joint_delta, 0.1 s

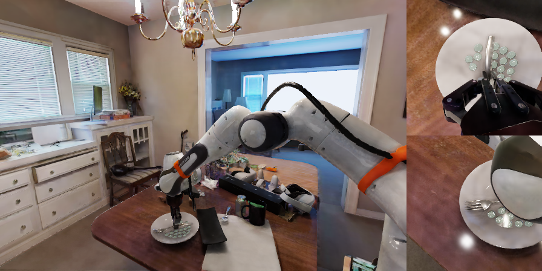R joints -5 58 2 -77 -3 137 -61, 723 -37 33, -1 0 -100, -86 52 0, 12. Camera 123 515 621, 61 -77 -20, -78 -62 0

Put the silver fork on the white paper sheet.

R500496500495500503499488
